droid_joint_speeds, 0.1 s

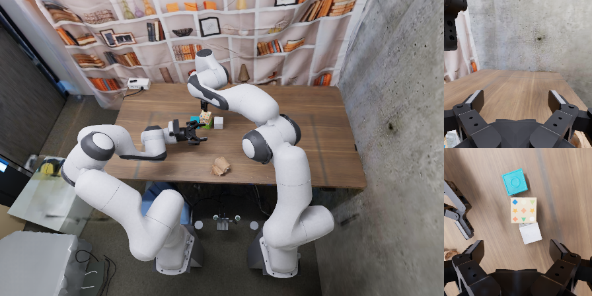R joints 17 42 18 -67 -13 107 -83, 654 111 224, 0 0 -100, 95 -30 0, 85. L joints 67 51 -54 -127 -59 119 104, 523 124 159, 17 -99 1, -99 -17 0, 85. Camera -185 13 1197, 50 2 -86, 2 -100 0

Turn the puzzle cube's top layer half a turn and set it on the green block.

done
